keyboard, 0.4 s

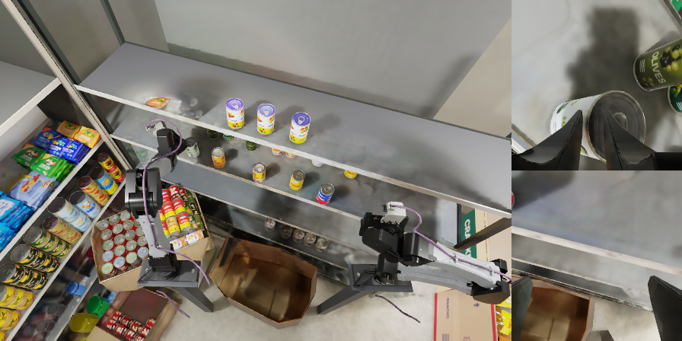R 435 952 389, 10 43 90, 99 0 -11, 87. L -336 1001 799, -4 43 90, 80 -52 29, 15. Camera 1100, 0 84 54, 100 0 0

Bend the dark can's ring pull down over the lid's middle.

L> r1 w1 x1
